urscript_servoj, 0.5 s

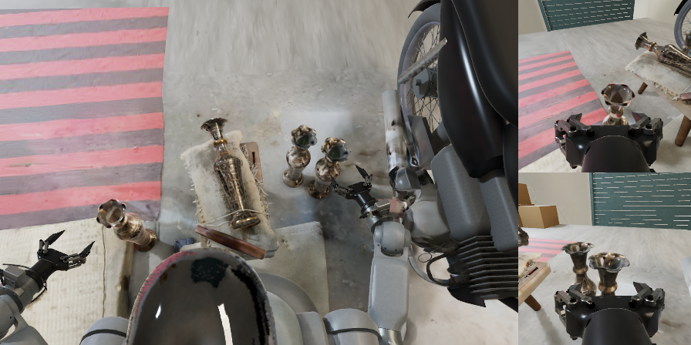R joints -74 65 49 98 16 -18 -34, 528 -365 360, 89 29 -34, 30 -95 0, 97. L joints 94 -70 -91 -113 -4 27 75, 306 470 422, 76 -28 -59, -37 -93 -3, 97. Camera 43 -43 1472, 40 -3 -92, -3 -100 1
servoj([-1.2873, 1.1279, 0.8628, 1.7068, 0.2877, -0.3207, -0.5860]) # right
rq_move(0) # right
servoj([1.6417, -1.2250, -1.5843, -1.9705, -0.0680, 0.4772, 1.3084]) # left
rq_move(0) # left

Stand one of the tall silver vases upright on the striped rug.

servoj([-1.2115, 1.1313, 0.8132, 1.6379, 0.2668, -0.3110, -0.5714]) # right
servoj([1.6028, -1.2026, -1.5540, -1.9466, -0.0980, 0.4602, 1.3260]) # left
